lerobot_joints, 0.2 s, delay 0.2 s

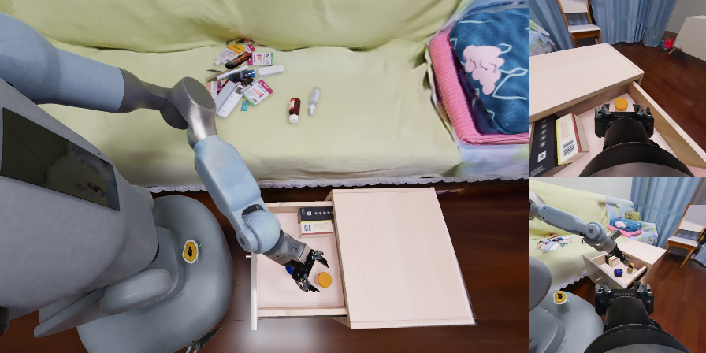R joints -69 -3 -66 124 15 44 58, 154 -280 434, 80 32 -51, 40 -91 5, 70. L joints 15 -83 62 -80 -67 25 -33, 435 -247 309, 46 -54 -71, -76 -65 0, 71. Camera 276 -199 1082, 14 38 -91, 93 -37 -1
{"right_j1.pos": -68.5, "right_j2.pos": -2.8, "right_j3.pos": -66.0, "right_j4.pos": 124.1, "right_j5.pos": 15.1, "right_j6.pos": 43.5, "right_j7.pos": 57.7, "right_grip.pos": 68, "left_j1.pos": 15.2, "left_j2.pos": -83.1, "left_j3.pos": 61.6, "left_j4.pos": -79.9, "left_j5.pos": -67.3, "left_j6.pos": 25.4, "left_j7.pos": -32.5, "left_grip.pos": 68}

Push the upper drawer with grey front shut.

{"right_j1.pos": -68.5, "right_j2.pos": -2.8, "right_j3.pos": -65.9, "right_j4.pos": 124.0, "right_j5.pos": 15.2, "right_j6.pos": 43.5, "right_j7.pos": 57.6, "right_grip.pos": 68, "left_j1.pos": 12.6, "left_j2.pos": -78.8, "left_j3.pos": 60.1, "left_j4.pos": -91.0, "left_j5.pos": -72.4, "left_j6.pos": 29.3, "left_j7.pos": -38.8, "left_grip.pos": 68}
